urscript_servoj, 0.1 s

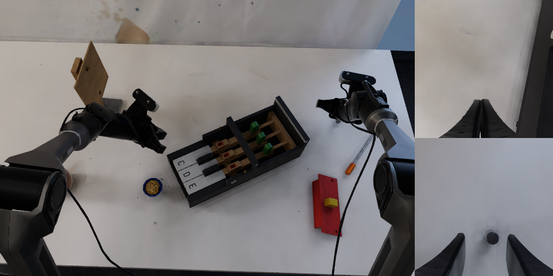R joints -10 123 -85 -8 31 15, 507 -354 59, 45 -13 -89, -26 -97 1, 35. L joints -8 112 -67 -56 39 79, 414 145 78, 30 -52 -80, -71 -68 18, 0. Camera -7 6 875, 46 2 -89, 3 -100 0
servoj([-0.1782, 2.1489, -1.4918, -0.1369, 0.5331, 0.2613]) # right
rq_move(165) # right
servoj([-0.1359, 1.9504, -1.1675, -0.9829, 0.6888, 1.3800]) # left
rq_move(255) # left

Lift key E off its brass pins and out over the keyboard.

servoj([-0.1859, 2.1445, -1.5017, -0.1358, 0.5301, 0.2627]) # right
rq_move(168) # right
servoj([-0.1119, 2.0243, -1.1987, -1.0694, 0.8199, 1.5166]) # left
